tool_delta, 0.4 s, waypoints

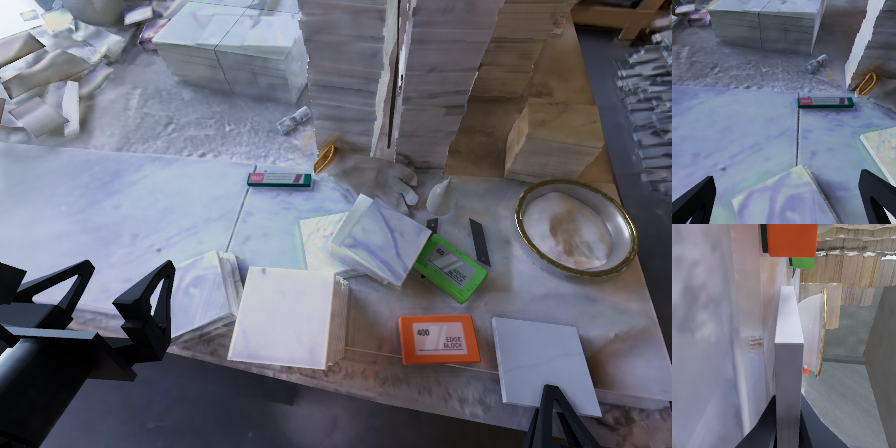R 220 431 -3, 17 14 98, 2 -99 14, 11. L -234 282 108, 6 38 92, 100 0 -7, 89. Camera 448, -6 88 48, 100 7 0

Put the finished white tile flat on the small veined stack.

R502506495499501500489 L502502500
